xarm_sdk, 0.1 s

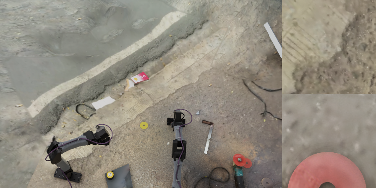R 642 -301 7, 63 8 -77, 16 -99 3, 93. L 269 214 156, 51 6 -86, 9 -100 -1, 92. Camera -558 -292 1995, 57 14 -81, 24 -97 0
right.set_servo_cartesian([641.6, -301.2, 7.0, 178.1, -39.3, 10.2])
right.set_gripper_position(846)
left.set_servo_cartesian([269.0, 214.4, 156.0, -179.4, -30.5, 5.1])
left.set_gripper_position(841)

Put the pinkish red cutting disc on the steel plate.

right.set_servo_cartesian([635.9, -303.3, 3.1, 178.2, -37.7, 9.7])
right.set_gripper_position(477)
left.set_servo_cartesian([268.9, 214.6, 155.8, -179.4, -30.6, 5.0])
left.set_gripper_position(849)
